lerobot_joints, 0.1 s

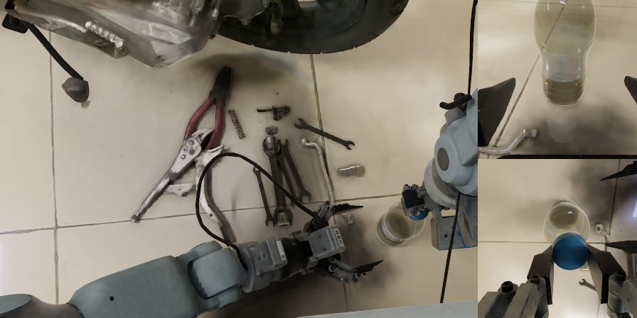R joints 44 80 -148 113 -14 -6 -7, 287 -238 182, 0 0 -100, -8 100 0, 30. L joints 42 -69 58 -64 -25 -22 8, 271 -182 87, 19 -91 -35, -98 -21 0, 94. Camera 101 58 1202, 28 -3 -96, -10 -100 0
{"right_j1.pos": 44.3, "right_j2.pos": 79.7, "right_j3.pos": -148.2, "right_j4.pos": 113.1, "right_j5.pos": -14.1, "right_j6.pos": -5.6, "right_j7.pos": -6.8, "right_grip.pos": 29, "left_j1.pos": 41.5, "left_j2.pos": -68.5, "left_j3.pos": 57.5, "left_j4.pos": -64.3, "left_j5.pos": -25.0, "left_j6.pos": -21.8, "left_j7.pos": 8.4, "left_grip.pos": 92}

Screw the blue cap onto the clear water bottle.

{"right_j1.pos": 44.4, "right_j2.pos": 83.5, "right_j3.pos": -150.6, "right_j4.pos": 113.1, "right_j5.pos": -37.1, "right_j6.pos": -4.5, "right_j7.pos": -5.9, "right_grip.pos": 0, "left_j1.pos": 41.5, "left_j2.pos": -68.5, "left_j3.pos": 57.5, "left_j4.pos": -64.3, "left_j5.pos": -25.0, "left_j6.pos": -21.8, "left_j7.pos": 8.3, "left_grip.pos": 93}
